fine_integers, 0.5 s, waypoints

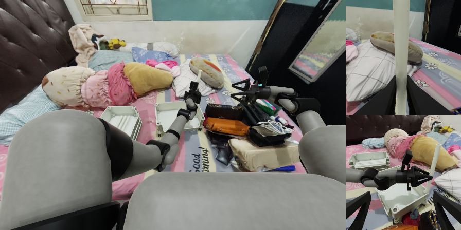R 533 -226 328, 37 91 -15, 93 -38 -1, 89. L 705 -90 214, 91 -41 3, -41 -91 0, 14. Base. Camera 65 61 644, 69 0 -72, 1 -100 0
53303,-22634,32798,-16254,-10846,-13856,8934,70470,-8986,21367,19546,-4225,20121,1407,0,0,0

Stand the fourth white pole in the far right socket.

53297,-22621,32770,-16247,-10873,-13857,8929,70283,-8705,19915,19484,-4171,20190,0,0,1,5
